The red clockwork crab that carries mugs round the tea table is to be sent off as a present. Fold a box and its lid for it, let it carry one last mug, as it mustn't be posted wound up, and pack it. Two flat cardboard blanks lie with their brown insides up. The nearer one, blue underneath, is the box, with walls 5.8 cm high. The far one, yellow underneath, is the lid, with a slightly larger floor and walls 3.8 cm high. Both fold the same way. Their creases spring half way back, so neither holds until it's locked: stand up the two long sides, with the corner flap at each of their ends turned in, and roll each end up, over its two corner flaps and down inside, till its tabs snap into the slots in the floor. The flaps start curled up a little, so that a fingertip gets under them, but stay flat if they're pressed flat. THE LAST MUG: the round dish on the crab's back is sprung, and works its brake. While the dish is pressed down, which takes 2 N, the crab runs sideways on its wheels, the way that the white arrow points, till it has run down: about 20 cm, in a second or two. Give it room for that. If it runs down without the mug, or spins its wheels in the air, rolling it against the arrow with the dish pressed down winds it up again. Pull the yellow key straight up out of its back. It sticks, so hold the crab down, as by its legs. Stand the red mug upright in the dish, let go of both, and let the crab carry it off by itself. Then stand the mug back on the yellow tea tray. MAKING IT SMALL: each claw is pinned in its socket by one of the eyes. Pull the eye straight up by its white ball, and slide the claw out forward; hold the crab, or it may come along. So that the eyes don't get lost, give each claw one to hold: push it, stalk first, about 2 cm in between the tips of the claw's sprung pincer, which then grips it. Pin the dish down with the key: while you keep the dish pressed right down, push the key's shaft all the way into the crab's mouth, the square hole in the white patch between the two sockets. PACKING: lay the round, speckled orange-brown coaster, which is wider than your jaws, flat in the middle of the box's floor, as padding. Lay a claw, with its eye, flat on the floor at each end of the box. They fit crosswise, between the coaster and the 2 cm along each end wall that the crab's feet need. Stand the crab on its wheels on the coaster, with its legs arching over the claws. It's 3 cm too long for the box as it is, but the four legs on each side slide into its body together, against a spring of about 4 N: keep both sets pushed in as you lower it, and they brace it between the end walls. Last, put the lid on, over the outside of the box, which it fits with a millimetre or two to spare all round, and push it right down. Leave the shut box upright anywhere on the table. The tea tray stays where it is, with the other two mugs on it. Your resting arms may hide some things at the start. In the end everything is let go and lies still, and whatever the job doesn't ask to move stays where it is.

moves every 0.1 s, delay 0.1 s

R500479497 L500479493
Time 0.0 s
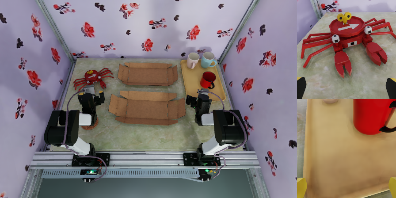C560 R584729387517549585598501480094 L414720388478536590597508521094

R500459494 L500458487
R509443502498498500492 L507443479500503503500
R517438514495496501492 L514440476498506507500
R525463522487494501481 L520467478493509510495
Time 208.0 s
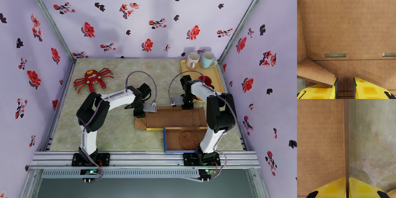C560 R563735370502600501499499600003 L495736358521598495502494400017

R498503494 L497441499503495500494
R498503494 L496438499501490499500
R498503494 L490455494496485498500
R498503494 L486472490491481498500
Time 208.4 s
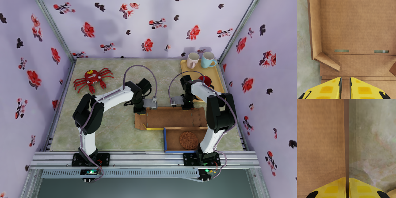C560 R563735370502600501499499600003 L496723359525597497507496400009

R498503494 L484482490488479496500
R498503494 L484485491488477495500
R498503494 L485487488487477495500
R498503494 L487488487487477494500
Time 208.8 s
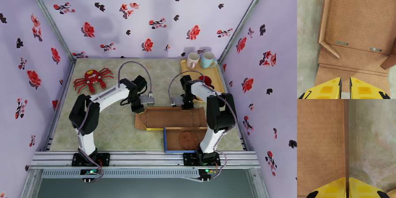C560 R563735370502600501499499600003 L493721358529595493524485404009

R498503494 L489488488488477493500
R498503494 L489488490488477493500
R498503494 L491486493490477492500
R498503494 L493486495490477492500
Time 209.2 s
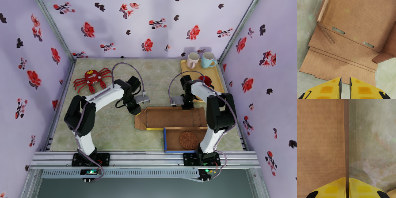C560 R563735370502600501499499600003 L488722355536592486543471415009

R498503494 L494487495491477492505
R498503494 L494487496491477491505
R498503494 L494487496491477491500
R498503494 L494487497491477491500
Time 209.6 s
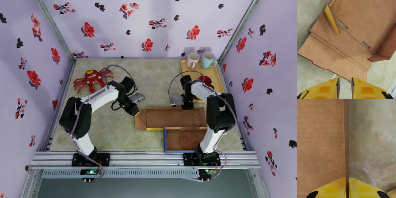C560 R563735370502600501499499600003 L485721354544588485558459430014

R498503494 L494487498491478491500
R498503494 L495487498490478491500
R498503494 L494487498490478491500
R498503494 L495487497491478491500
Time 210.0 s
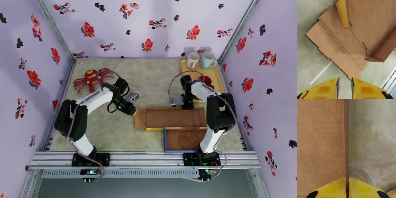C560 R563735370502600501499499600003 L481721353553583487569448450014

R498503494 L494487497491478492500
R498503494 L495487498491477492500
R498503494 L495488499491477491505
R498503494 L494489499491477491505
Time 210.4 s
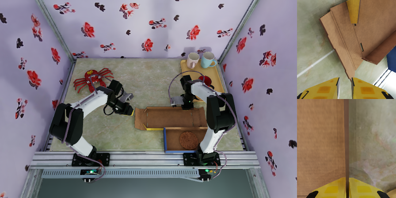C560 R563735370502600501499499600003 L478721351561579490574439472015

R498503494 L493491500491478491500
R498503494 L493492501491478491500
R498503494 L493502502494483493500
R498503494 L494508502497489495500
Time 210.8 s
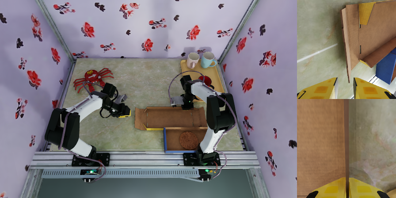C560 R563735370502600501499499600003 L475722350568573496573432496018

R498503494 L496511503500494497500
R498503494 L497509504501496497500
R498503494 L498509505502498498500
R498503494 L499510504
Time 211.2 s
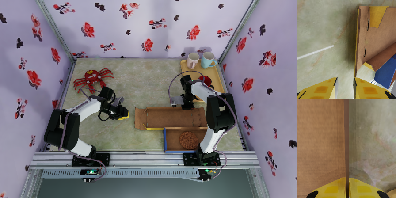C560 R563735370502600501499499600003 L473726350570571499571430502018

R498503494 L500510503
R498503494 L500510502
R498503494 L499509501
R498503494 L499509501
